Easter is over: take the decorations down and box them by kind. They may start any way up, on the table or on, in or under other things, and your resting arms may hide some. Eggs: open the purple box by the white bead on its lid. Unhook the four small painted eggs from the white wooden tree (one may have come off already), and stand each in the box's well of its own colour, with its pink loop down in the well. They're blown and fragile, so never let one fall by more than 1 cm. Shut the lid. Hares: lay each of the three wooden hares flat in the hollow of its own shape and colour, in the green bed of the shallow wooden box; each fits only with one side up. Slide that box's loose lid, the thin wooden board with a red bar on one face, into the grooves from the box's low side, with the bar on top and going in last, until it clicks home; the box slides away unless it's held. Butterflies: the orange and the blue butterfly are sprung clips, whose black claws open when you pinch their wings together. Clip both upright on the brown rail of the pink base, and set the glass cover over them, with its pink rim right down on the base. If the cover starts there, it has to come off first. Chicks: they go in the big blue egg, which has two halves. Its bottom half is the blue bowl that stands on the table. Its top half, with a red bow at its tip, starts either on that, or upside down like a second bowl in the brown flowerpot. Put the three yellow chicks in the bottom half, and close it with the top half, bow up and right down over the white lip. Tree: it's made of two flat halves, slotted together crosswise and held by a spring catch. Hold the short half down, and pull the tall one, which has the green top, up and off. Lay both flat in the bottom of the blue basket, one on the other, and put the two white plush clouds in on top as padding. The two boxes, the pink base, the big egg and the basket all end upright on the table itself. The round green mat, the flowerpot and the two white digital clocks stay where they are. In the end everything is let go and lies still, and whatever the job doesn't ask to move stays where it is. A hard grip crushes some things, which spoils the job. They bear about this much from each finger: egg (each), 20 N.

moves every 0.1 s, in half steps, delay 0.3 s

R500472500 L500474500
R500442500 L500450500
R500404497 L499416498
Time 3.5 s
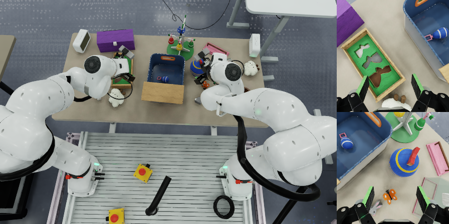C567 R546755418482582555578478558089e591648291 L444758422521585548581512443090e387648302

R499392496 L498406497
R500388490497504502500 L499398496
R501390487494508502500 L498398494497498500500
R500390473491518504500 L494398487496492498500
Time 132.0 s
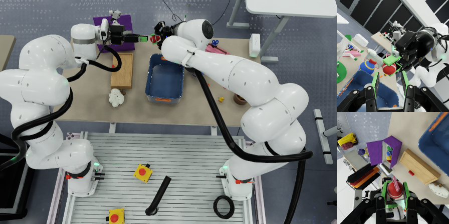C567 R481717443441567546521567428036e577653317 L476714442600502494497433425051e389658343

L522500504
L512502504
L505502504
L498500504
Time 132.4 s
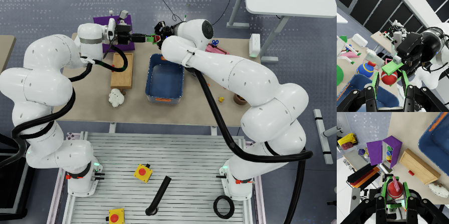C567 R481717443441567546521567428036e577653317 L483714441600503494497433425051e391658344

hold
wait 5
L501500502501500502485
L501500502501500502485
L500502500500500500488
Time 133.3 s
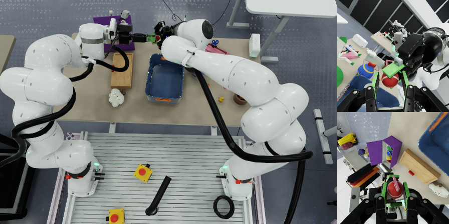C567 R481717443441567546521567428036e577653317 L484715442600503494497433425051e391659344

hold
hold
hold
hold
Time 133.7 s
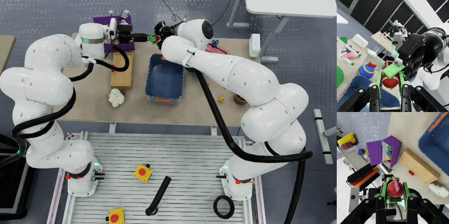C567 R481717442441567545521567428036e577653317 L484715442600503494497434425036e391659344

hold
L500500500501500502508
L500500500500500500508
L500500500500500500506
R500504497
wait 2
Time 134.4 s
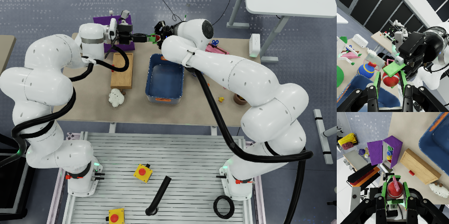C567 R481716443441567546520567429036e577653317 L484715442600503494497434425044e391659344

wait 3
L500500500500500500491
L500500500500500500491
L500500500500500500494
hold
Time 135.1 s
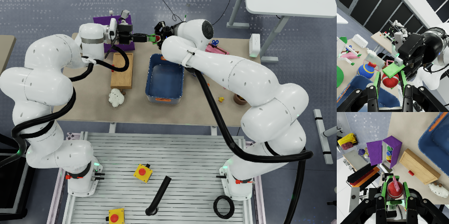C567 R481717442441567546521567428036e577653317 L484715442600503494497434425043e391659344

hold
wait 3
R500500500500500500525
R500500500500500500525
R500500500500500500523
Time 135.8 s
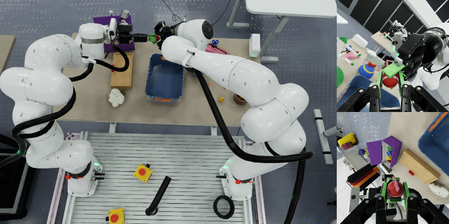C567 R481717442441567546520567428036e577653317 L484715442600503494497434425036e391659344

R501500502499500498513
R516484491
R529468482
R540456470 L477506509510500510500
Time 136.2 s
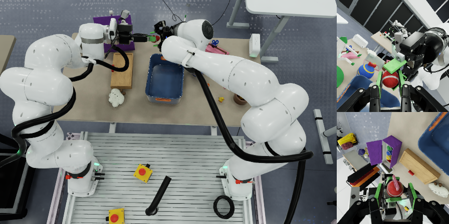C567 R481717442441567545521567428060e577652316 L484715442600503494497434425036e391659344

R537460466 L452512519518498522500
R550490467492506499500 L424516534526500533500
R566516466482512495500 L416522540530502540500
R584542463476516490500 L414530548535506546500
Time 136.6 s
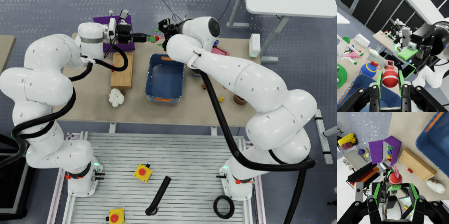C567 R487709438442567545521566428062e580650310 L481716444600508495501438422036e391658344

R587548461473520490500 L416532547535508549500
R590556461472522488500 L420530546533512550500
R588558462471524486500 L420532546533514550500
R585560465470526485500 L423534547530516550500
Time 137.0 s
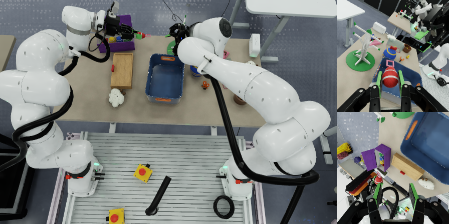C567 R501714431448575541516555418062e584649300 L463721453592538499515461409036e389657342

R583560466470528482500 L425534546528518551500
R582564467472528481500 L426532545526522550500
R580564468473530482500 L425532546524522552500
R579568469475530481500 L422536545521524551500
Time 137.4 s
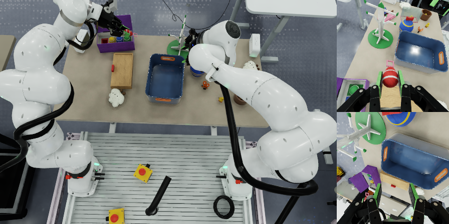C567 R520726423462588530503534406062e586648294 L446727462572569503514490401036e389658344

R577572470478530479500 L425538546520526552500
R571576472481530479500 L425540546515526553500
R566580476481528479500 L423542547514528554500
R556584483485524482500 L421550548510528552500
